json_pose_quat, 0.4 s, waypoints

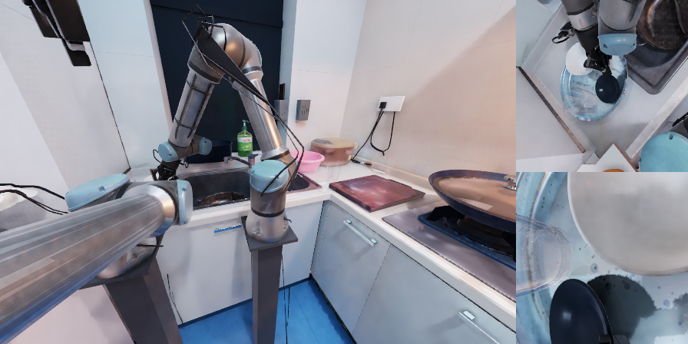R 334 216 250, -31 48 -82, 43 -70 -57, 4. L -20 169 695, 52 24 -82, -58 -61 -54, 88. Camera -425 -63 607, 89 -25 -38, -26 -97 1
{"right": {"position": [0.334, 0.216, 0.250], "rotation": [0.287, -0.917, -0.262, 0.090], "gripper": 0.004}, "left": {"position": [-0.020, 0.169, 0.695], "rotation": [0.222, -0.876, 0.380, -0.200], "gripper": 0.088}}

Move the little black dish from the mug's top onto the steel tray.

{"right": {"position": [0.335, 0.217, 0.246], "gripper": 0.020}, "left": {"position": [-0.019, 0.169, 0.695]}}
